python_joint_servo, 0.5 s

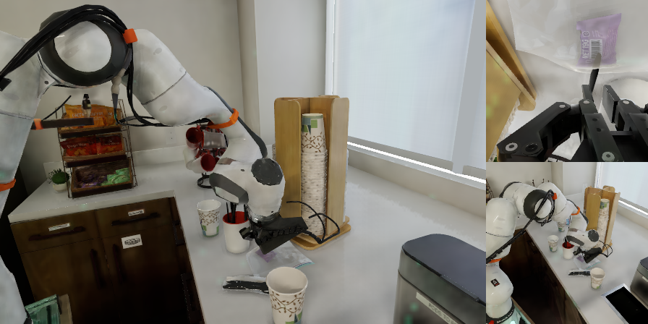R joints 0 26 -1 -120 70 146 -146, 619 55 61, 30 50 -81, -95 18 -24, 18. Camera 154 -568 527, 54 80 -28, 82 -57 -6
arm.servo_j([-0.003, 0.460, -0.021, -2.097, 1.225, 2.551, -2.549])
arm.gripper.move(0.018)

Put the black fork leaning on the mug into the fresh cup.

arm.servo_j([0.006, 0.562, 0.022, -2.023, 1.269, 2.604, -2.577])
